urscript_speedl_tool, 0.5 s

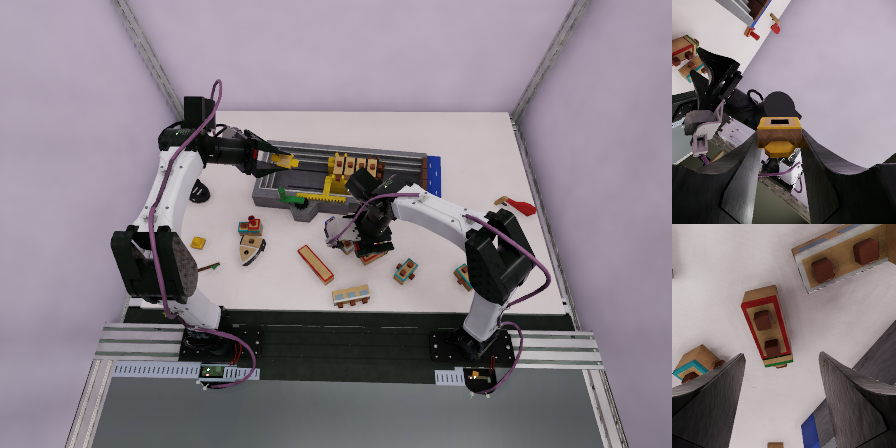R 81 862 417, -26 96 -4, -32 -5 95, 61. L -133 654 526, 80 51 32, 24 -76 60, 31. Camera 935, -1 88 48, 100 2 0

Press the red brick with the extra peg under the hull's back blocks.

speedl(in_tool([-0.011, -0.008, 0.014, 0.11, -0.11, -0.15]), a=5) # right
rq_move(75) # right
speedl(in_tool([0.000, 0.000, 0.000, 0.00, 0.00, 0.00]), a=5) # left
rq_move(255) # left
